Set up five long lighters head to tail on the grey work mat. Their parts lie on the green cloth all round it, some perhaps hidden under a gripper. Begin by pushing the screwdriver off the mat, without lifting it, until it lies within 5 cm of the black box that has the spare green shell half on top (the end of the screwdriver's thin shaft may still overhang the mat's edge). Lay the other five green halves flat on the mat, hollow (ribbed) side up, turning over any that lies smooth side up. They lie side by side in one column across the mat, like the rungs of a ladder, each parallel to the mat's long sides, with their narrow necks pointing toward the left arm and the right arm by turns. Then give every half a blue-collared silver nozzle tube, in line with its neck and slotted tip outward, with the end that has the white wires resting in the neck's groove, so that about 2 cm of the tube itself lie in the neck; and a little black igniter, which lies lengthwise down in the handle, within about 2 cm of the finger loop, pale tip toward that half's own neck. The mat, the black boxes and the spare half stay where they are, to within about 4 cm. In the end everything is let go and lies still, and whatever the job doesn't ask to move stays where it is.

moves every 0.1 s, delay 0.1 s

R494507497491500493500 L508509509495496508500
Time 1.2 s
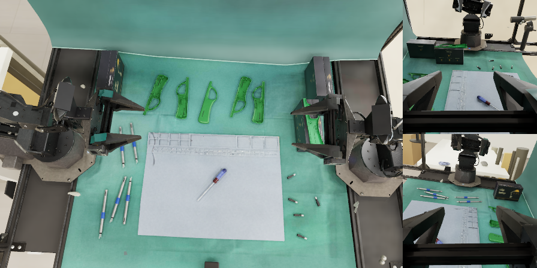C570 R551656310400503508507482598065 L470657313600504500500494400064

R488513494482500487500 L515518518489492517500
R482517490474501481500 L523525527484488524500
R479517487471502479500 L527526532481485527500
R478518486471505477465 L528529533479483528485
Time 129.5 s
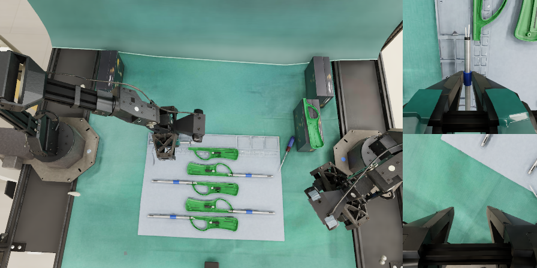C570 R574698273475596490454497589040 L484721320520598503499503400009

L504509491
L505511496
L505512499
L503510500
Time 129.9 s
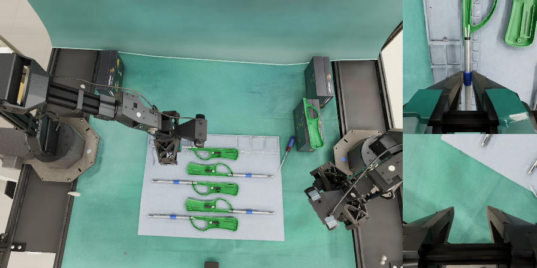C570 R574698273475596490454497589040 L485723317521598503498503400009

L501508500
L500506500
L500506500
L500505501
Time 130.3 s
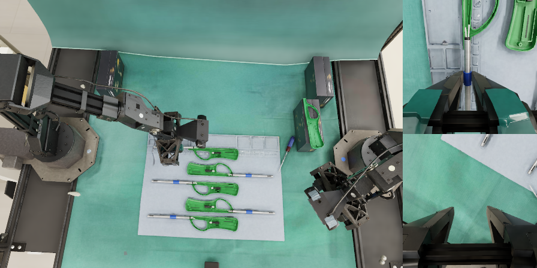C570 R574698273475596490454497589040 L486724317521598503498503400009

L500505500
L499504500
L499502500
hold
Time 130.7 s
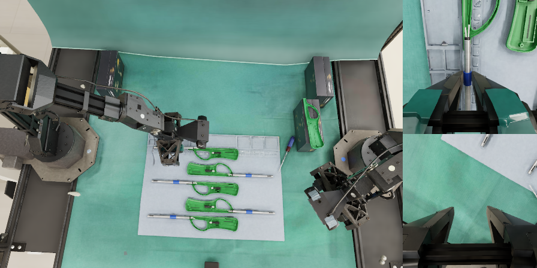C570 R574698273475596490454497589040 L486725317520598503498503400009

hold
L500503501
L501507501
L501506501
L501504501
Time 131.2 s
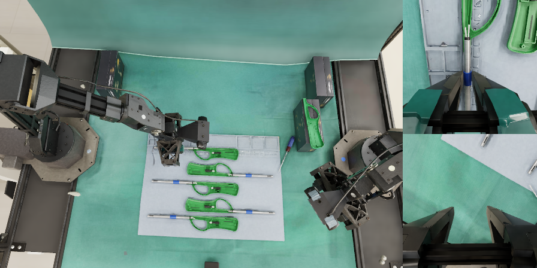C570 R574698273475596490454497589040 L486726317520598503498503400009

L501502501500499500514
L500501501500499500512
L500501501500500501509
hold
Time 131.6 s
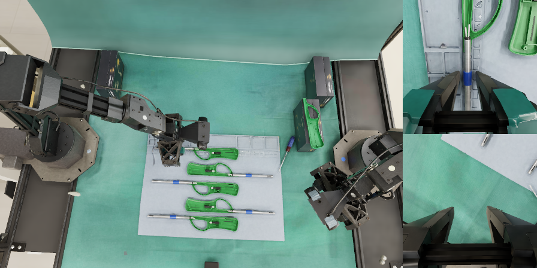C570 R574698273475596490454497589040 L486727317520598503499504400019

hold
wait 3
L500495501500500499500
L501489501
L501475500
